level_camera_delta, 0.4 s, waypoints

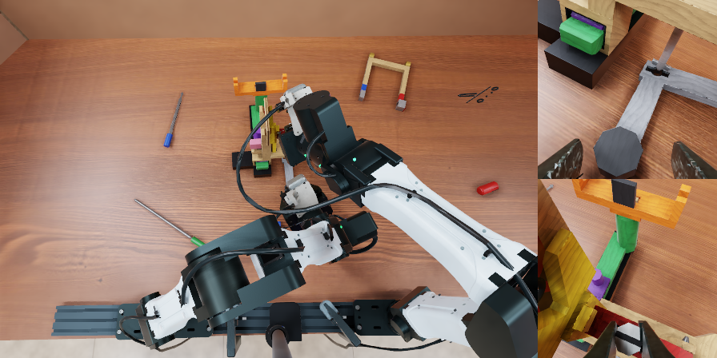R 47 612 309, -32 71 63, 89 0 45, 15. L 60 758 220, -33 49 81, 87 -18 46, 55. Camera 787, 0 95 31, 100 0 0

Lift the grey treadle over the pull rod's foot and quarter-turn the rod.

R500500500500500500485 L493510504498500503501
